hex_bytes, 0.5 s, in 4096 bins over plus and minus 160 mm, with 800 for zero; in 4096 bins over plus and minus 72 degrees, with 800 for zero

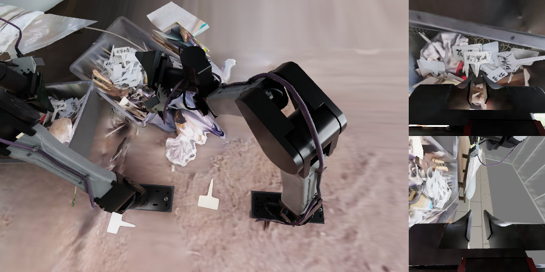R -200 391 349, -97 -2 23, -3 -98 -17, 30. L -558 491 259, 0 100 4, 99 0 11, 22. Camera 573, -5 95 29, 100 5 0

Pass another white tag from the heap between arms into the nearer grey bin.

800800800800800800A73B9EC4A6C478F921AC0C13
